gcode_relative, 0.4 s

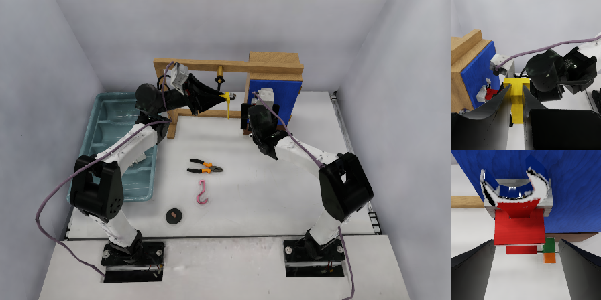R 450 -134 182, 93 -7 -37, -7 -100 1, 77. L 364 7 389, 10 -97 24, -99 -11 1, 14. Camera -167 10 942, 53 -2 -85, -2 -100 1

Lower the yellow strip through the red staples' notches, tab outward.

T1 G91 G1 X0.2 Y-0.3 Z-0.5 A0.2 B-0.1 C0.0 S78.2
T2 G91 G1 X0.0 Y0.0 Z0.0 A0.0 B0.0 C0.0 S0.0
